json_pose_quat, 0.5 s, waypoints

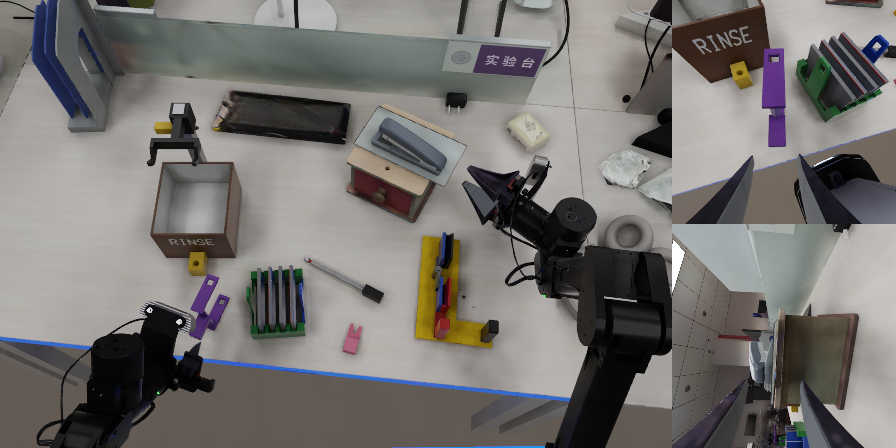R 504 -236 108, 70 72 -2, 1 -3 -100, 50. L 226 241 85, 66 -24 -72, -35 -94 -1, 41. Camera 1 0 953, 44 0 -90, -1 -100 -1
{"right": {"position": [0.504, -0.236, 0.108], "rotation": [0.646, -0.664, 0.260, -0.272], "gripper": 0.050}, "left": {"position": [0.226, 0.241, 0.085], "rotation": [0.064, 0.911, -0.168, 0.372], "gripper": 0.041}}

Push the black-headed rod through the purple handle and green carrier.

{"right": {"position": [0.429, -0.197, 0.107], "rotation": [0.530, -0.793, 0.022, -0.301], "gripper": 0.045}, "left": {"position": [0.226, 0.241, 0.084]}}
